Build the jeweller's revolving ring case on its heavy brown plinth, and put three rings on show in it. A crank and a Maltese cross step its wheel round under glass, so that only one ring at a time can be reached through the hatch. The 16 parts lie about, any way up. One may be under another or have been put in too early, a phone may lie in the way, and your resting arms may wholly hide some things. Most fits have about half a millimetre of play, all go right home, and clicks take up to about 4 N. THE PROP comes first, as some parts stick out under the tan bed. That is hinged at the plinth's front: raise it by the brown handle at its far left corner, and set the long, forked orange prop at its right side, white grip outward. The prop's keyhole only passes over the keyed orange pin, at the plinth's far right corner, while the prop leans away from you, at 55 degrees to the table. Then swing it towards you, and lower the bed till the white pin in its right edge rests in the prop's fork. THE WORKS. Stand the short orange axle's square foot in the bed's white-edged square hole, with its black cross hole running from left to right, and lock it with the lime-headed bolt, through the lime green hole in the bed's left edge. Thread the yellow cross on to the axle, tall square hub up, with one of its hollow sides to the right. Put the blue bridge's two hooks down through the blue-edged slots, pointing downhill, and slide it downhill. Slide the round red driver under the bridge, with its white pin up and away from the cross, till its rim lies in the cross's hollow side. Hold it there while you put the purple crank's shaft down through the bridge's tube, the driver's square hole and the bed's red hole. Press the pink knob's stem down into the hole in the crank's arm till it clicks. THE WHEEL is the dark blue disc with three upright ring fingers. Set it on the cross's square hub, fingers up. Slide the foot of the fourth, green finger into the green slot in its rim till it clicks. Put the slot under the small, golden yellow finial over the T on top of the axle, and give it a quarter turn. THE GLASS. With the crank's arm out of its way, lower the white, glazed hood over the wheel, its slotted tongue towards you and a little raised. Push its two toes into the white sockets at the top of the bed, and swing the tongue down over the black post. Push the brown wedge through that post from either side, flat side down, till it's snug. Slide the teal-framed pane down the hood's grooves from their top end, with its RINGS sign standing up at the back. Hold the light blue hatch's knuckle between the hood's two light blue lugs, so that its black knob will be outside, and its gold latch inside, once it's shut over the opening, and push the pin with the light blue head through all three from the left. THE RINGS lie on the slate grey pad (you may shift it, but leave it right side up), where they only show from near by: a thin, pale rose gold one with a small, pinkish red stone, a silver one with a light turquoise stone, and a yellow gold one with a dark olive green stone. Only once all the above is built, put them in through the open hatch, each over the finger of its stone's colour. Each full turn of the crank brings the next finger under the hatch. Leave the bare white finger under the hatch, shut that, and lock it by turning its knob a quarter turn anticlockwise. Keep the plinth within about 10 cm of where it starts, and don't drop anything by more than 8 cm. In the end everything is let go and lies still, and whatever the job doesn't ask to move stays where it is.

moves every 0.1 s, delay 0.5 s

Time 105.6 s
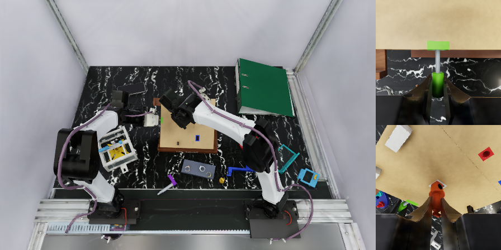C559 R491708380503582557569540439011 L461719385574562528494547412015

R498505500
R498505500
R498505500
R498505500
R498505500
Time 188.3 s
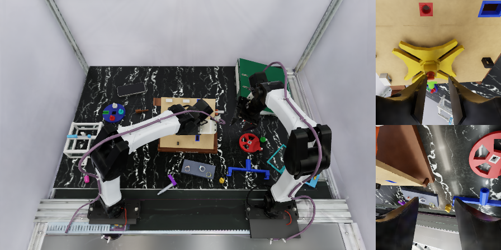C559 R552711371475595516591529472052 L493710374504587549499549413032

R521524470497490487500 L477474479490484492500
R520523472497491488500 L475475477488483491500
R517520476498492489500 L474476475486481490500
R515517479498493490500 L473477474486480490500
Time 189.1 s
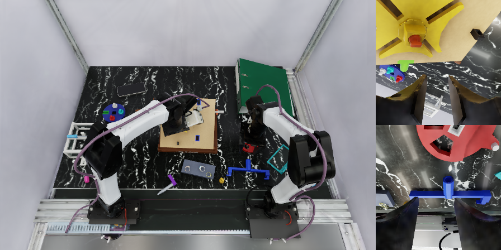C559 R563727351495600501599505484052 L479711368500596527529525408032

R505501493499497496500 L482481466484479491500
R505501493499497496500 L484482464484479491500
R505501493499498496500 L485482463484479491500
R503500495499498497500 L486482462483479491500
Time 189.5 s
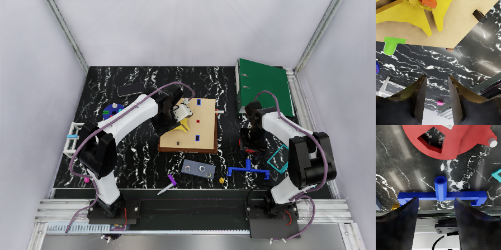C559 R565730348499600500599501487052 L471710365504599514549510414032

R502499496 L488482463483479491500
R501500497 L490483464483479490500
R501500497 L493483464483479490500
L495483465483479490500
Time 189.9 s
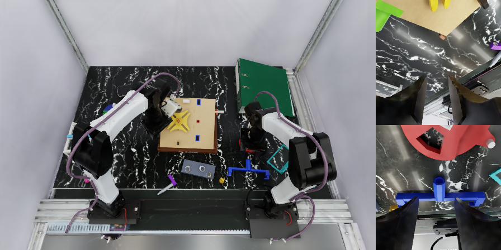C559 R565730348500600501599500488052 L466709361511599502567494426032

L497483466483479490500
L499484467483480490500
L501483471487485492500
L503483473488487493500
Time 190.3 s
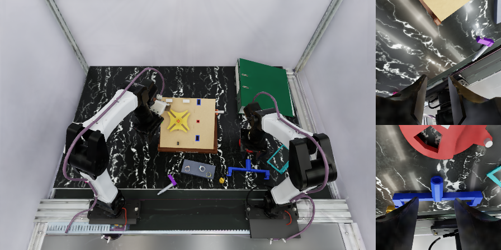C559 R566730347502600501599498490052 L461708357520598492580479443032

L504483475489488493500
L502485475489488493500
L502487475489488493500
L503487476489488493500
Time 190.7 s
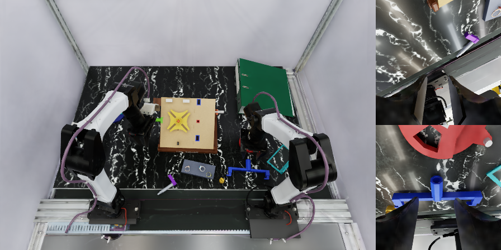C559 R566730347502600501599498490052 L458709353531594484587466465032

L505487479491490494500
L505485483494493495500
L506484487497496497500
L506483489498498497500
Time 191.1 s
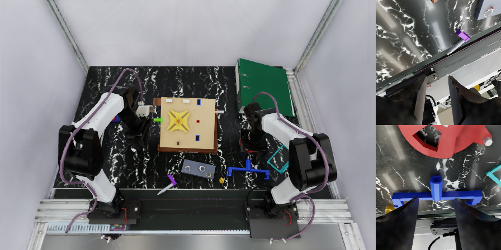C559 R566730347503600501599498490052 L457709350538591481588458479032

L505484490
L504484489
L503485490
L502488490
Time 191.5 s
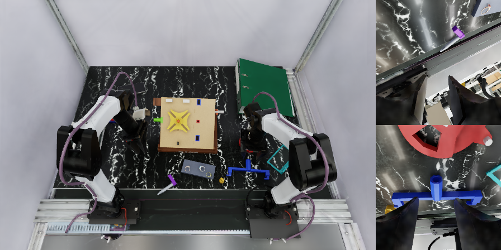C559 R566730347503600501599498490052 L457710347543587478588454490032

L502493493
L501497497
hold
L501500502
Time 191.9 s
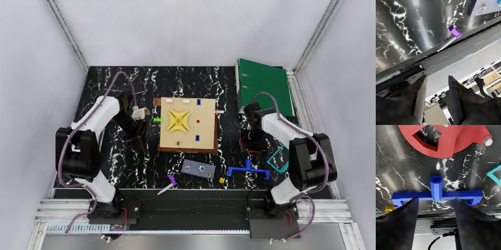C559 R566730347503600501599498490052 L457709347545587479588452491032

L501500503
L501501503
L500501503
L500502503
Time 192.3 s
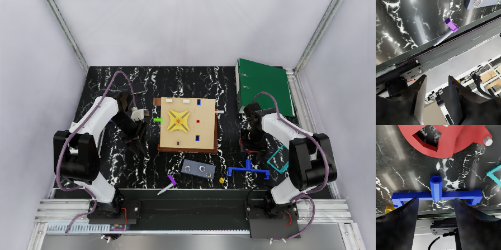C559 R566730347503600501599498490052 L457706344546586477587452493032

L500502502
L500502502
L499502502
L500502502
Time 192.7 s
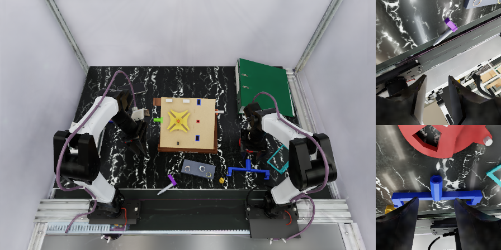C559 R566730347503600501599498490052 L458706344546586477587452493032

R500508498500500501500 L500502502
R500515495 L500502502
R500515496 L499502502
R498514500502500502500 L500501501
R497512505503500502500
R497511506503499502500
R497511504503499501500
R498511505503499501500
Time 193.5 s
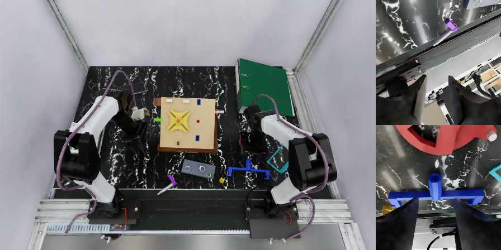C559 R566732344502600498599497490052 L458706344546586477587452493032

R498510504
R498510504
R498510504
R498510503
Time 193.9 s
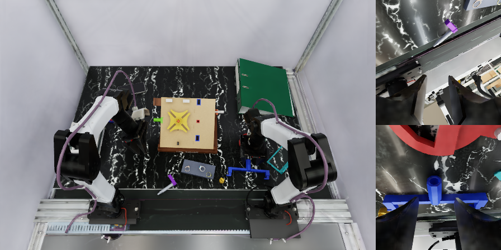C559 R566736343501600498599498490052 L458706345546586477587452493032

R498509503
R498509504
R498507504
R498506504
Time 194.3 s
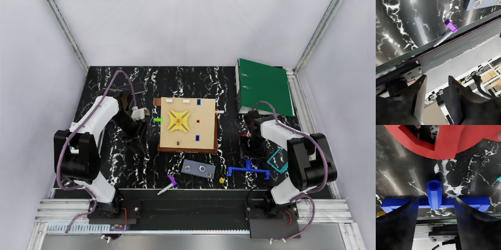C559 R566738342501600499599499490052 L458706345546586477587452493032

R498505504
R498504504
R499504504
R499504503
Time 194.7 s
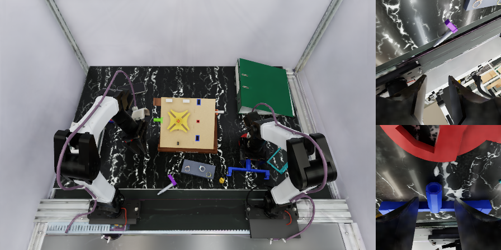C559 R566740342501600500600499490052 L458706345546586477587452493032

R499503503
R499502503
R499501502
hold
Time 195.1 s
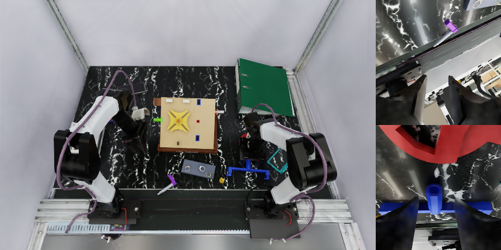C559 R566740342501600500600499490052 L458706345546586477587452493032

hold
hold
hold
R500499500500500500460
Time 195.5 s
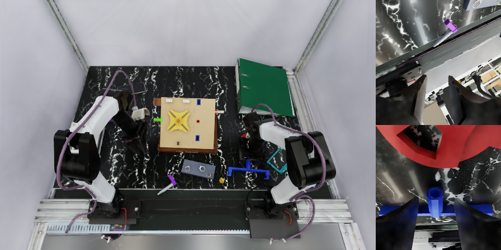C559 R566741342501600500600499490052 L458706345546586477587452493032

R500499500500500500460
R500499500500500500460
R500499500500500500481
R500500500500500500482
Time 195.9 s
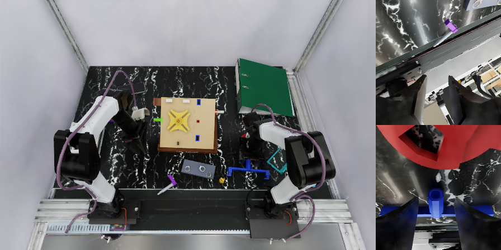C559 R566741343501600500600499491052 L458706345546586477587452493032

R500499500500500500482
R500495500
R500490500
R501477500
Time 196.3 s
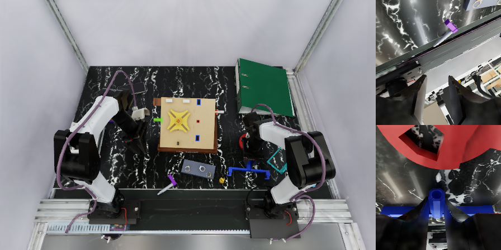C559 R566741343501600500600500491020 L458706345546586477587452493032

R500465501
R500468502
R500476500
R502489496
R502494494
R501494497
R501495499
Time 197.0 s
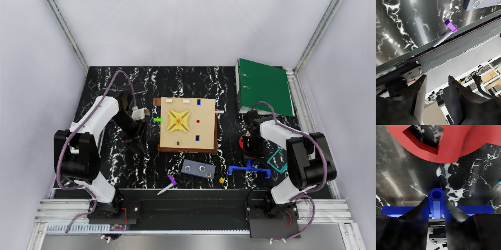C559 R566737343500600501600500491020 L458706345546586477587452492032

R501495500
R500495502
R499496503
R499497503
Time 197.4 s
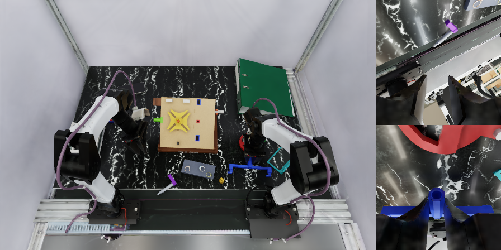C559 R566733343500600501600500491020 L458706345546586477587452492032

hold
hold
hold
R491485513503497504490 L502484513502495499500
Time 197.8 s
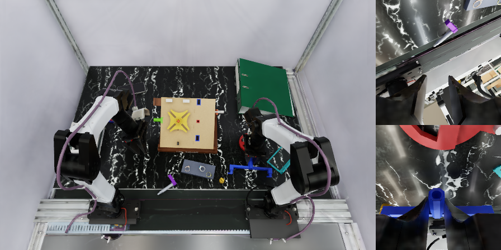C559 R566733342501600500600499491020 L458706345546586477587452492032

R483469526507493508490 L504468527504490498500
R474456537511489512490 L505456543506485497500
R470454538513487515490 L506453552507481495500
R472462527512486514490 L504465550503479494500
R474469520511485513490 L504476546500478492500
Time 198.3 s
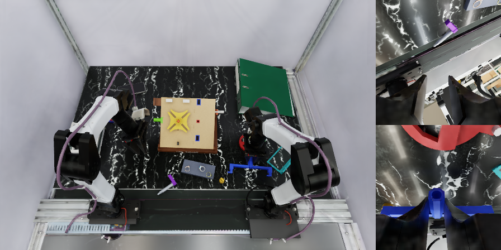C559 R566732343500600501600500491020 L458706345546586478587452493032

R478477514509487511490 L504483538499482492500
R477477516510487511490 L503487542501482491500
R476476518512486512490 L502489548504482491500
R479479517512488511490 L501492546504484491500
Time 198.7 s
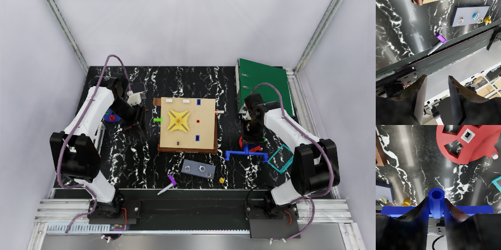C559 R559719355490599513599511499020 L459694357549587494587451496032

R476477520515486512490 L500498548506484491500
R473474524518485513490 L499502548507485490500
R468471528521483514490 L499507544507487491500
R466469531523482515490 L499511539506489492500
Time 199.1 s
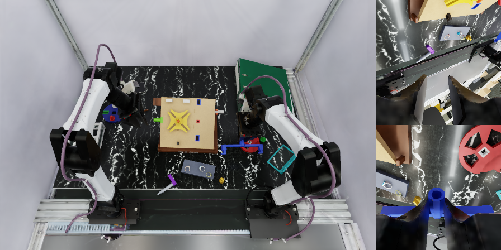C559 R554712359478596519597520512020 L458688367552585503584448511032

R466469530524482516490 L500512528503493493500
R466469530525481516490 L501510519502496495500
R466469529526481515490 L501506515502498495500
R465469528527481515490 L501505512501498496500
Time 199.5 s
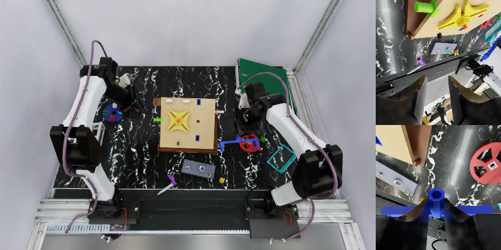C559 R549707362467591524593527525020 L457687377555582515579443521032

R466469527527480515490 L500504510501499496500
R467470525528480515490 L500504509500499496500
R468472523528480514490 L500505508500499497500
R468474520528480513490 L500504505
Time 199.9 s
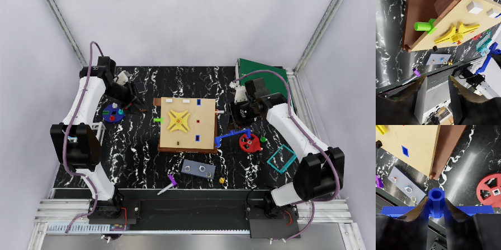C559 R542701368453582532585532542020 L457689383557580521576440524032

R468476518527480513490 L501502503
R469477517528481513490
R471478515528481513490
R471478514529481512490
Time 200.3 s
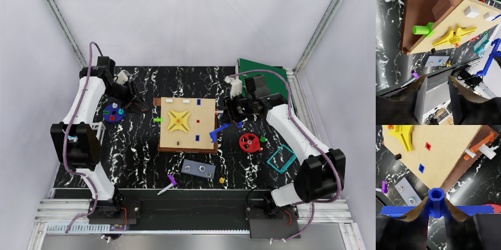C559 R534695373439569538573531561020 L457690384558578522574438525032

R472477512530480512490
R472477511531480512490
R474481508531481512490
R475484507531481511490
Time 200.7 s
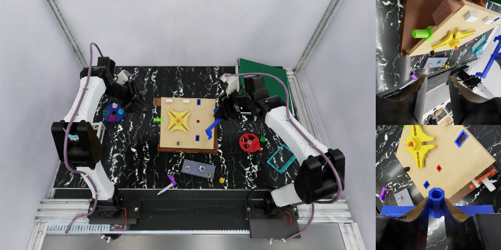C559 R528691377427556539559524577020 L457690386559577522573437525032

R476486505531481511490
R477487504531481511490
R478492502531482510490
R479499500530482510490
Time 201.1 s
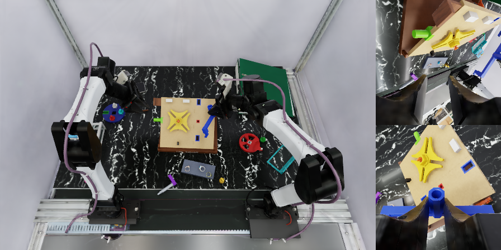C559 R521688379417541537545511589020 L457690386559577523573437525032

R481503497530482509490
R483505495531482509490
R486508491532483509490
R488511488533483509490
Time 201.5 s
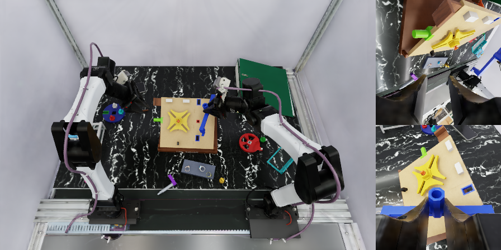C559 R516685380409526532531493595020 L457690386559577522573437525032

R491506490526487508490
R494505491524489507490
R496502491521491506490
R497506490519492505490
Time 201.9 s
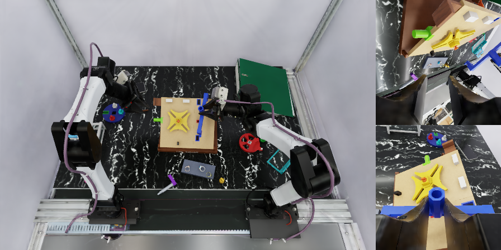C559 R512689379404515522518475595020 L457690386559577522573437525032

R498509491515494504490
R499509493512495504490
R500508495511496503490
R501507496509497503490
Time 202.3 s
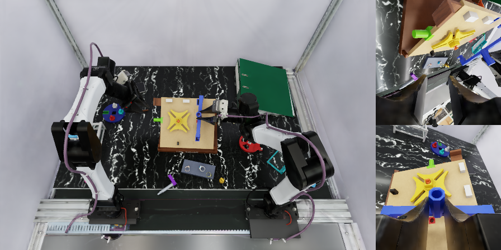C559 R510693376401506513509458590020 L457690386559577522573437525032

R501508499507498502490
R501509501506499502490
R501510502505499501490
R501508501504499501490
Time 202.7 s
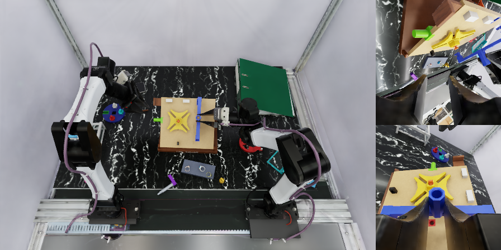C559 R510696374400502508506449586020 L457690385559577522573437525032

R502505500503500501490
R502503500503500501490
R502503500503500501490
R502503500503500501490
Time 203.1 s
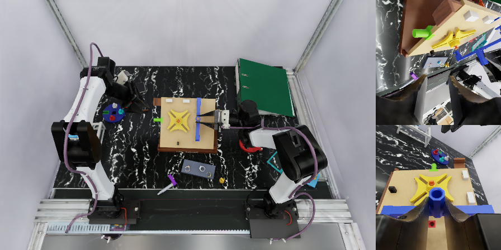C559 R509697374400501506505446584020 L457690385559577522573437525032

R502503500503500501490
R502504500
R502504500
R502502500
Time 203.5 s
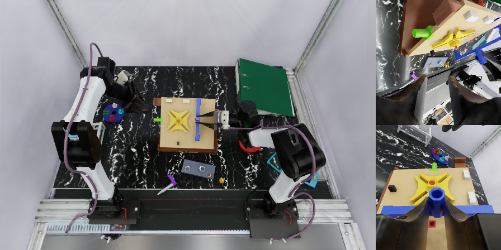C559 R509698374400501506504445584020 L457691385559578522573437525032

R502499501
R502499501
R501500501
R501500501
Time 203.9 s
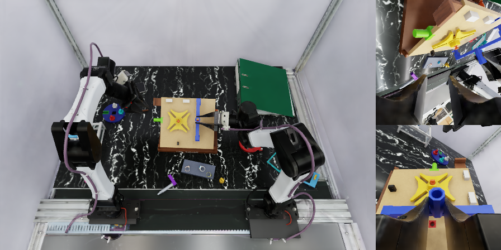C559 R509698374400500505504444583020 L457691385559578522573437525032

hold
hold
R500502501
R500504502
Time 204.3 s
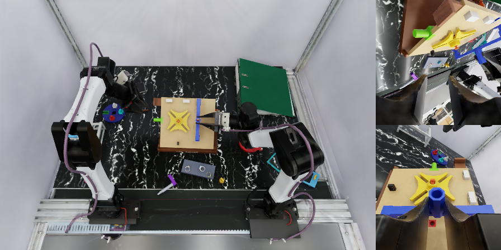C559 R509699374400499505505443582020 L457691385559578522573437525032

R500506503
R501507504
R501506505
R501504505
R500503504
R499502504
R499501504
R499501505
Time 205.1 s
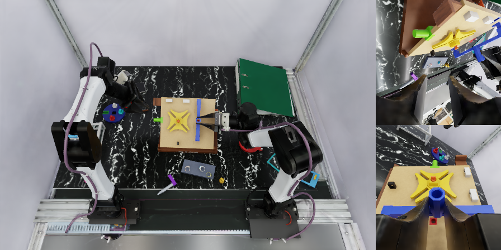C559 R510700375400500506505444583020 L457690385559578522573437525032

R499501506
R499502506
R499502506
R499502506
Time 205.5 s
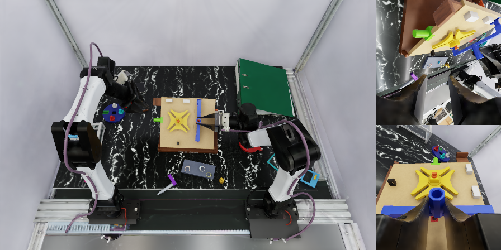C559 R510702376400500506505444583020 L457690385559578522573437525032

R499502507
R499502507
R499502507
R500502506
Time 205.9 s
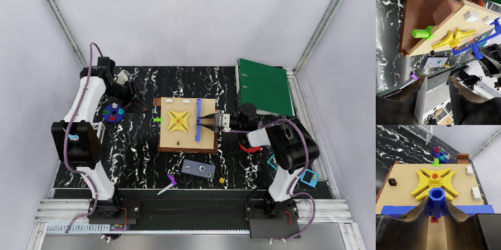C559 R510702375400499504503443582020 L457690385559578522573437525032

R500502506
R501502505
R501502505
R501502505
